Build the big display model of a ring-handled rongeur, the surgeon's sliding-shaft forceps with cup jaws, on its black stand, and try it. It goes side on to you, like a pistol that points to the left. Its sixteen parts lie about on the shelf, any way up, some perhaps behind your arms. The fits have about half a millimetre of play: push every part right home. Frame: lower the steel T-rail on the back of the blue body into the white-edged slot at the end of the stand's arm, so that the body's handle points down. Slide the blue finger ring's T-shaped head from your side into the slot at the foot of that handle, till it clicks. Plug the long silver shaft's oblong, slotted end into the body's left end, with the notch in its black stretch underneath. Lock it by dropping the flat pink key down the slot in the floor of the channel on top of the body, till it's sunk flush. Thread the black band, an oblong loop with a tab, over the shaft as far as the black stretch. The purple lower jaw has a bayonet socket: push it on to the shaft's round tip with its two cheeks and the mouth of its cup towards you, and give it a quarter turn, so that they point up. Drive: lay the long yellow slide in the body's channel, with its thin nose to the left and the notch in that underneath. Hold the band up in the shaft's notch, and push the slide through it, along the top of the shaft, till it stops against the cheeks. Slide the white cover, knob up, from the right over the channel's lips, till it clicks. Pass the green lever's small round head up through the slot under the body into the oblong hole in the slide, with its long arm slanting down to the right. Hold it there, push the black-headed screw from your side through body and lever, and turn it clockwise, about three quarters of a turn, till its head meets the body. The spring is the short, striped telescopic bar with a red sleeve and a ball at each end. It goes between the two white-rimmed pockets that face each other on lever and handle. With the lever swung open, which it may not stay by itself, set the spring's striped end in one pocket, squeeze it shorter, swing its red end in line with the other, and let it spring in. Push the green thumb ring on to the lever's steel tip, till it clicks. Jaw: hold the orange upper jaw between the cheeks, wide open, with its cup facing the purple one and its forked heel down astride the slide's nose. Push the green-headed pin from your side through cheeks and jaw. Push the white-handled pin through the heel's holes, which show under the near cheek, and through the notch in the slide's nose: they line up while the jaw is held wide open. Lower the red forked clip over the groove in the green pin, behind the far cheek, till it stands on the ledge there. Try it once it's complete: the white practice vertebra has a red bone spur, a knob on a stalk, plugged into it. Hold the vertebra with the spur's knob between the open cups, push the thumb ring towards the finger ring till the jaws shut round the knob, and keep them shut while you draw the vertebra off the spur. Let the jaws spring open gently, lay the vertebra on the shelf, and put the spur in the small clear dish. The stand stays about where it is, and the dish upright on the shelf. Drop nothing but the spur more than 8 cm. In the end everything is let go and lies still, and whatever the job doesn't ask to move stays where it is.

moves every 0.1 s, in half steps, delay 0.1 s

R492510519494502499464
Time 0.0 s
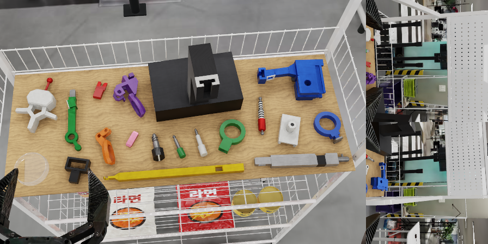C565 R574641291485507599599503515095e581625143 L455639304498506600600503501094e443639154

R487518537488506501464
R475516554486506501468e539536554
R472520562484508501481e550542571
R468518561484506501495
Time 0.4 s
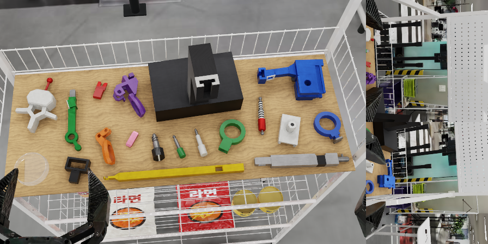C565 R572647299490517598599505509062e583630150 L455639304498506600600503501094e443639154

R466516561486506503500
R470518564486506503500e514544592
R470522566482508502500e517540602
R480512546488504499500
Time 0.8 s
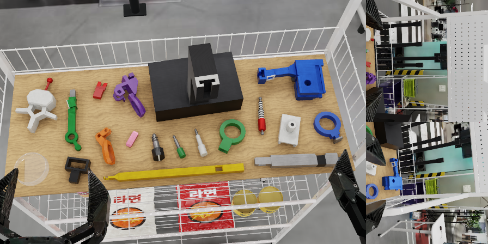C565 R567653311496530595600507502059e586638165 L455639304498506600600503501094e443639154

R478510546490504501500
R479528554484506501500e496522588
R472524568484508503500e495520606
R484512547490504499500
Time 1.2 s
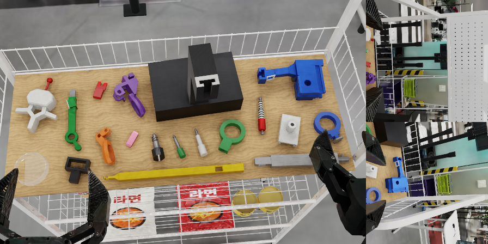C565 R563657321500540592600507497059e585643182 L455639304498506600600503501094e443639154

R484518545492502499500
R485532553488504499500
R480534565486506501500e496498590
R486520545492504501500e518492566
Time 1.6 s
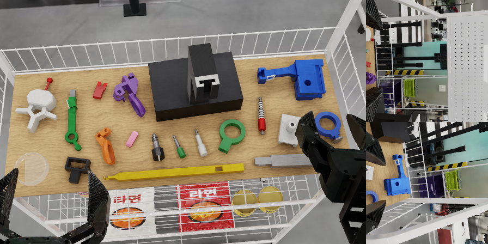C565 R560662329502546589600506494059e583645195 L455639304498506600600503501094e443639154

R498524544496500496500
R498540550496496496500
R499546560496496496500
R502530540e523486540
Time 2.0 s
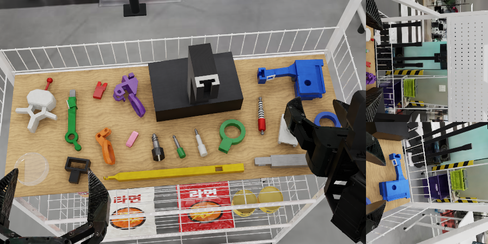C565 R558669341503550586600505493059e585643207 L455639304498506600600503501094e443639154

R507530533504494498500e538486525
R515534533508492495500
R516542527505492494500
R508532525504492496500
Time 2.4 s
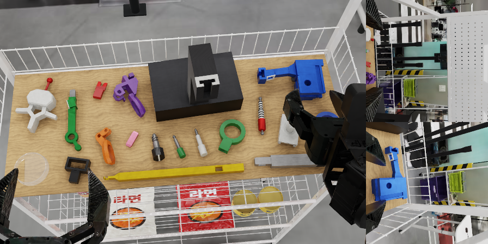C565 R560675348500548588600504498059e590641212 L455639304498506600600503501094e443639154

R510522521504496496500
R509520515502496496500
R507516513e517492512
R509512513502498498500e517492512
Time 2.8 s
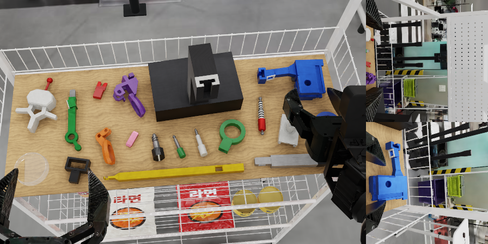C565 R561680351498545589600502501059e591640214 L455639304498506600600503501094e443639154

R505510510504498498500
R503512510502496498500
R505514508502496498500
R507508511
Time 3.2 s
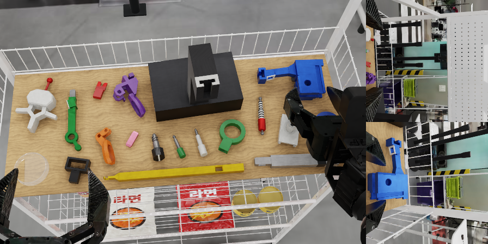C565 R562682353496544590600502503059e593639216 L455639304498506600600503501094e443639154

R504508504
hold
hold
hold
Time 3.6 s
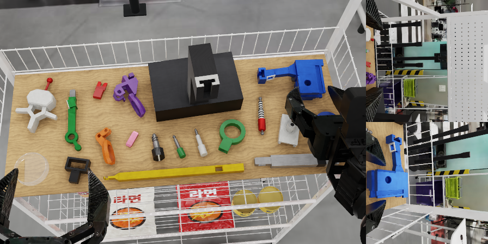C565 R563683354496543590600501504059e592639217 L455639304498506600600503501094e443639154

R499504514
R500508522
R500510522500500498500
R499508516
R497506514
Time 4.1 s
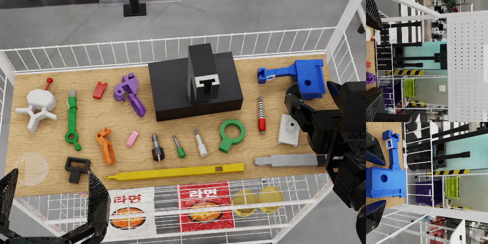C565 R563684358497543590600500504059e591639220 L455639304498506600600503501094e443639154

R497506514
R499506514
R497506514
R497504514e502492518
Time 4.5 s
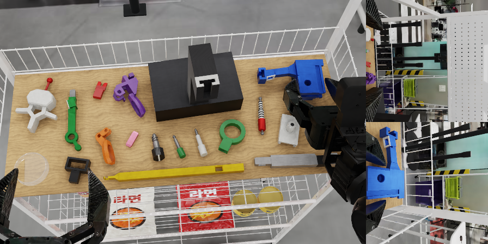C565 R563686360497543590600500504059e590638222 L455639304498506600600503501094e443639154

R497502508500500500460e507492513
R504502502500500498460
R500502500500500500460
R500502498500500500460
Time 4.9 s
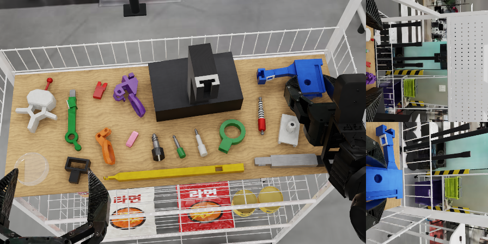C565 R562686362497543590600500504050e590637224 L455639304498506600600503501094e443639154

R500502498500500500460
R500502500500500500460
hold
hold
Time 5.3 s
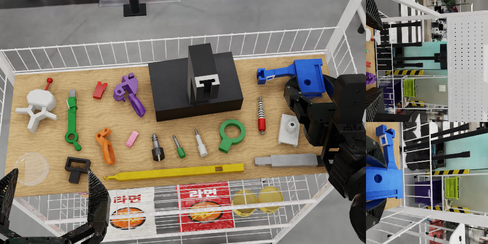C565 R562686362497543590600500504050e590637224 L455639304498506600600503501094e443639154

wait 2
R499478494 L505504507496506504500
R499456490 L509508511490512505500
R487434485513490491490 L512504521485518511500e432500540
R479422482523482484490 L518504526483522515500e421500557
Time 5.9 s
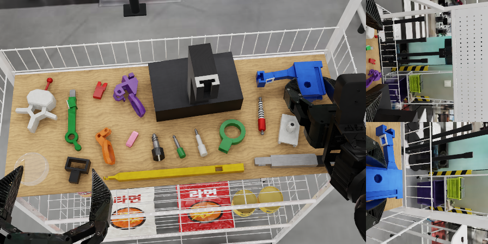C565 R562685360496545589600499504050e592637223 L456641305503511599600504497094e441639155

R466438473526476480490 L519504530480526516500
R460446472528474480490 L521508530477528514500
R462448473528474478490 L517504534478526516500
R464450471528476478490 L519504534478526516500
